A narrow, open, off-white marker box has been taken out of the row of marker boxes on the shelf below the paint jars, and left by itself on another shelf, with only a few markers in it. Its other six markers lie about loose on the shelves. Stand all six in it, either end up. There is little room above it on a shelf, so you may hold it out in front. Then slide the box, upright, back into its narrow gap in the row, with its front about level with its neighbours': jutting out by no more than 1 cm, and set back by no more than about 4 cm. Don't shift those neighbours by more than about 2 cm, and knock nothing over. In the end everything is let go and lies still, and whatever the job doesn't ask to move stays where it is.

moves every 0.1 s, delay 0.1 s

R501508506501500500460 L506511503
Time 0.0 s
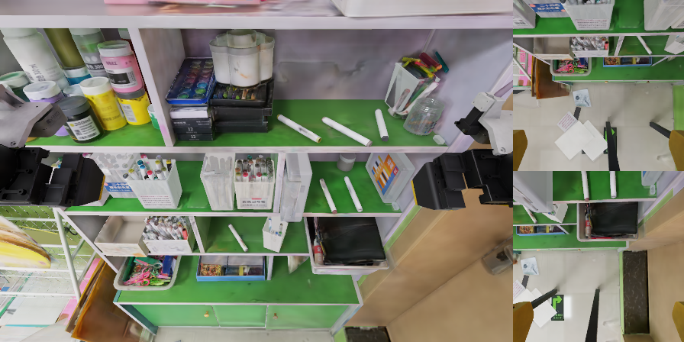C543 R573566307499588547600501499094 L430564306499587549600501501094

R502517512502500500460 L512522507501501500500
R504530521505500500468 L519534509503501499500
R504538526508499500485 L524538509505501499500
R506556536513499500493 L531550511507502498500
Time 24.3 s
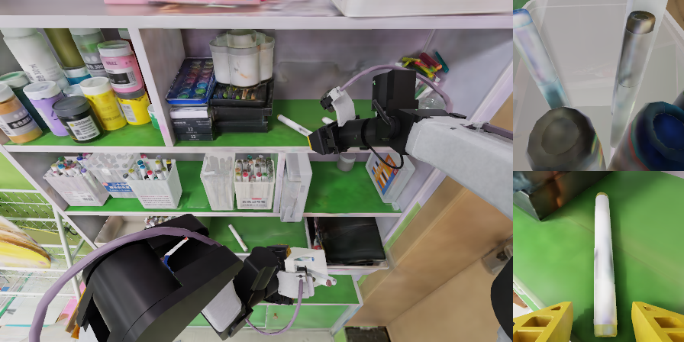C543 R536583371445551566577500564038 L524653319564554555512564424076

R497506505
R497504502
R498504500
R498504500
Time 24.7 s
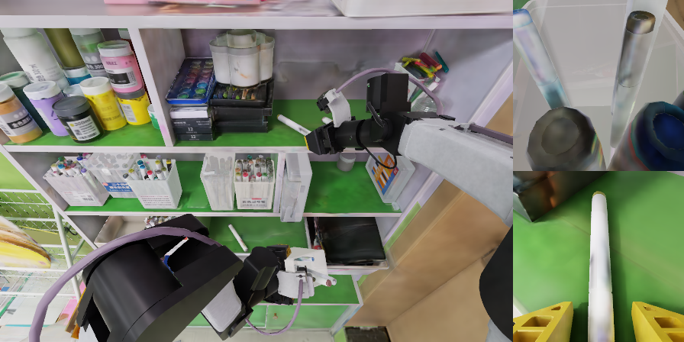C543 R535585373445550567577500563038 L524653319564554555512564424076

R498504500
R498504500
R498504500
R499504500
R499504500
R500504500
R500503500
R500503500
R500503499
R500503499499500500462
R500503499499500500462
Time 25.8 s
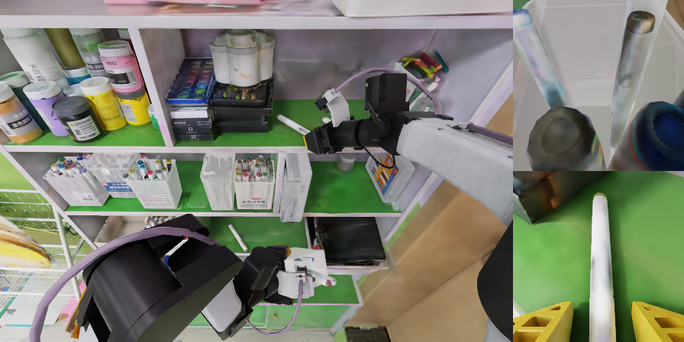C543 R534585373445550567577500564026 L524654319564554555512564424076

R502503499499500500487
R502503499499500500487
R502503499499500500487
R502503499
R502503499
R501503499
R506491494501500501490
R510481488502500503490
R514470473504499504490
R520459458505500505490
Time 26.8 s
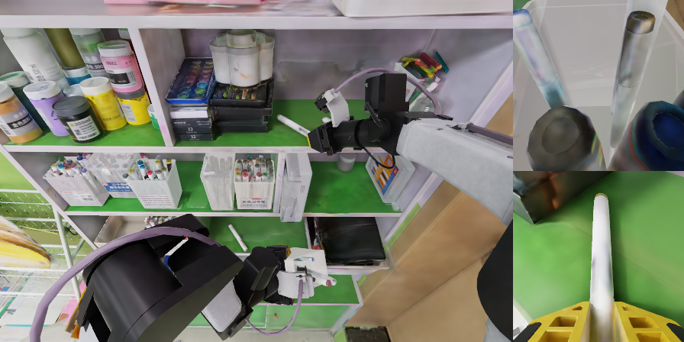C543 R535585372445550566577501564014 L524654319564554555512564424076

R523455439505500504490
R521453428507499503490
R518463424502499502490
R517475425498499501490
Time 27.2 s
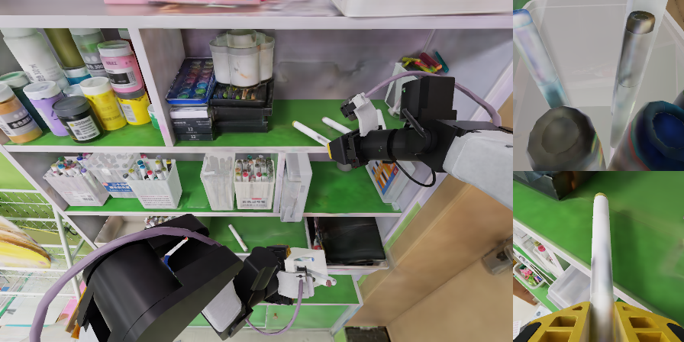C543 R543579354445551566579506561014 L524654319564554555512564424076

R517497427488501502490
R518512427481503502490
R518524430474505502490
R519530433471507501490
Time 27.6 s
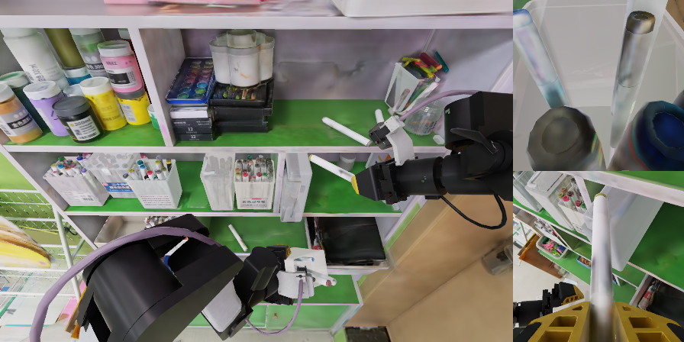C543 R550584328447566553582523553014 L524654319564554555512564424076

R520535437469508500490
R522538439469509499490
R521540442469508498490
R521543443468508498490
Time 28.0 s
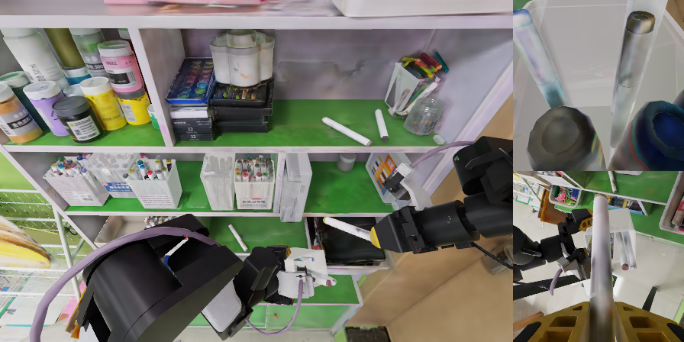C543 R556598305448582524585545528014 L524654319564554555512564424076

R513538462476505498490
R506532480485503498490
R497524498495501498490
R491520508
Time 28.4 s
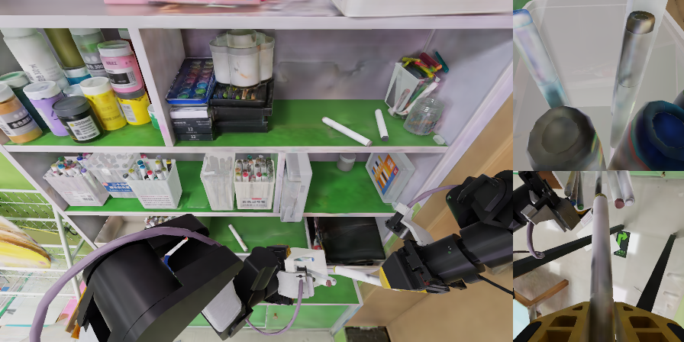C543 R559611293450586502586550509014 L524654319564554555512564424076

R492512508
R493504503
R497500501
R497499501
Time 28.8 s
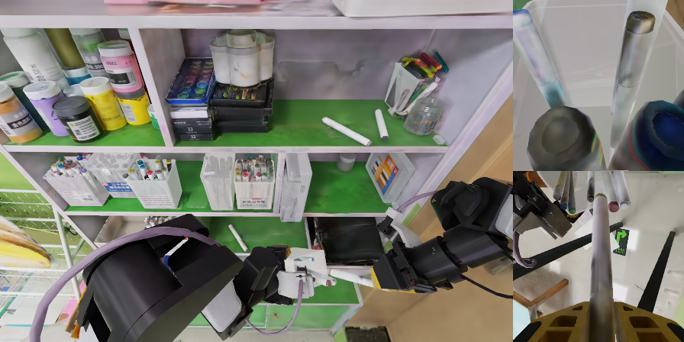C543 R558615294451587500587549507014 L524654319564554555512564424076

R497499501
R497499501
R498497501
R498496501
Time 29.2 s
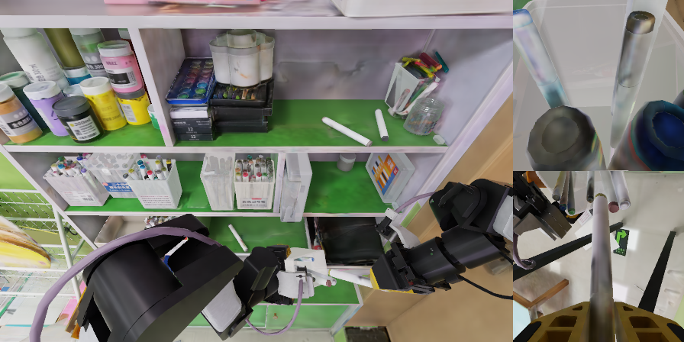C543 R558616294451587500587549507014 L524654319564554555512564424076

R499496501
R499497501
R499497501
hold
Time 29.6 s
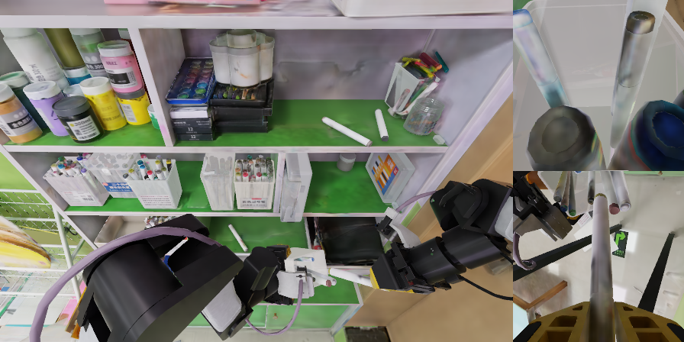C543 R557615295451587502587549508014 L524654319564554555512564424076

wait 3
R498501503499500501490
R497502505498499501490
R495510512495497502490
R494517520492495503490
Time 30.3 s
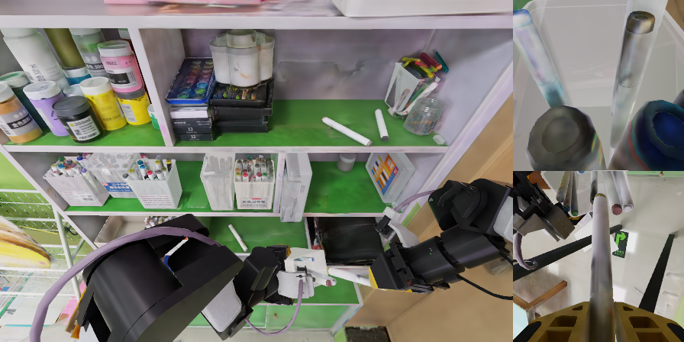C543 R556615295451587501587549509014 L524654319564554555512564424076

R493521528491494503490
R492521533493493502490
R491523539497498500490
R490526544500502499490
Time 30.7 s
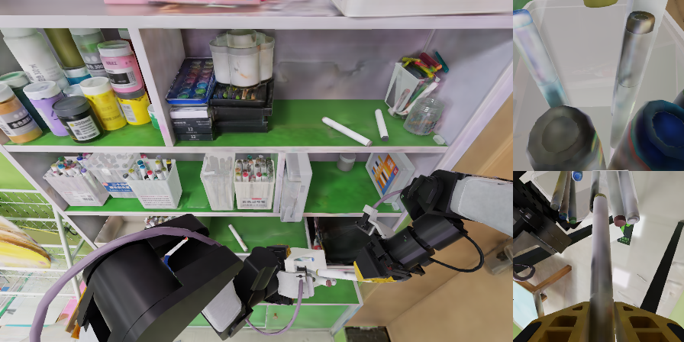C543 R553623302449585489585552510014 L524654319564554555512564424076

R488526539500506498507
R486526534498508499500
R485524523496508499500
R486523516495507499500
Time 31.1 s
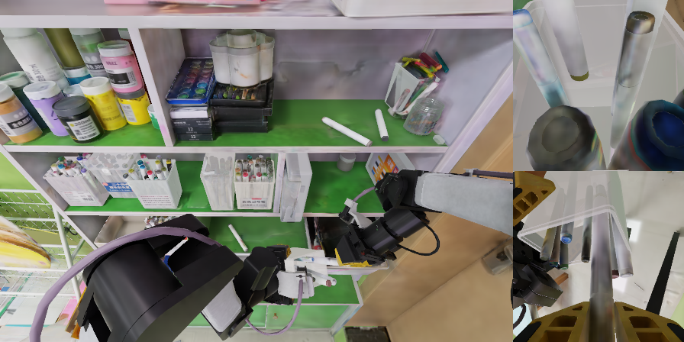C543 R549631313450586492586551508014 L524654319564554555512564424076

R489517508495504500500
R493514502494502500500
R497511502496501500516
R499509503497501500516
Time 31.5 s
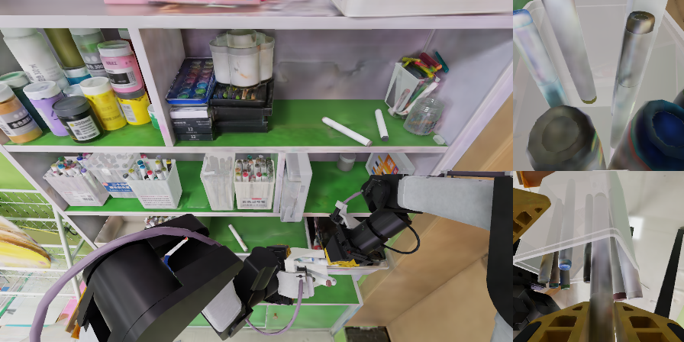C543 R545636314450586490586550504017 L524654319564554555512564424076

R505496500498501500509
R511485496
R519469499501500500506
R525454506507499499506
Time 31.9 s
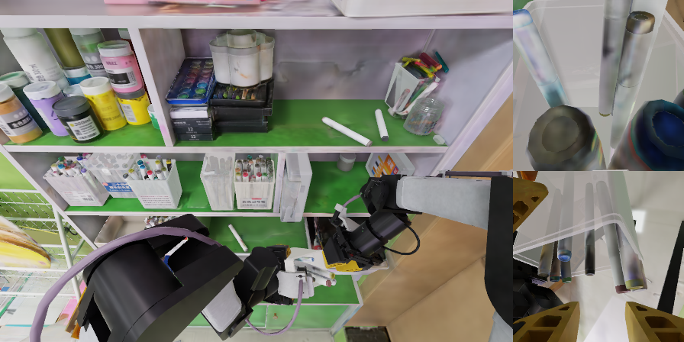C543 R545635311450585486586551500031 L524654319564554555512564424076

R527447526518497499508
R525448537525495498505
R528437551538491497500
R531423560548489496500
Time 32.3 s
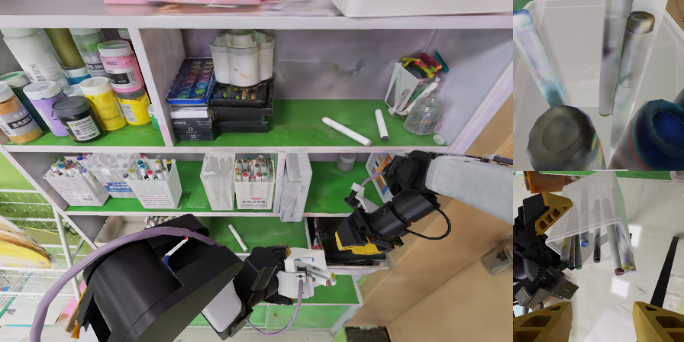C543 R551620318450587499586550510040 L524654319564554555512564424076

R532416562552488496500
R529418560551487496500
R526425552547487496500
R525429550545487496500
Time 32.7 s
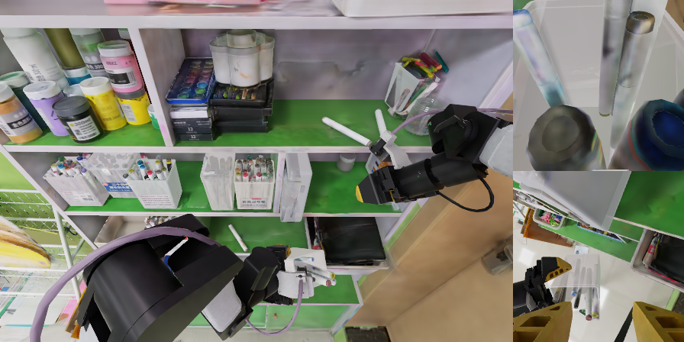C543 R560596337452578539585533541040 L524654319564554555512564424076

R522434548542488496500
R519438549540489497500
R510468539526492498500
R504498531511495500500
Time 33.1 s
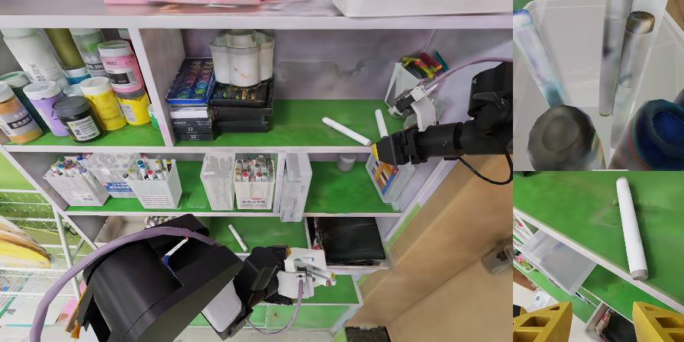C543 R566574354449555566581504559040 L524654319564554555512564424076

R503514519
R506512514
R505502509
R505498508
